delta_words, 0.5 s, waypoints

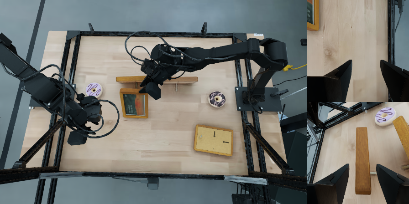R -54 715 285, -74 61 -28, 4 47 88, 37. L -234 710 118, 32 90 -30, -4 -31 -95, 38. Camera 884, -1 95 30, 100 1 0

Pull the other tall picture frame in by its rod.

R right 6 up 29 away 7 tipaway 0 open 5 L right 0 open 1
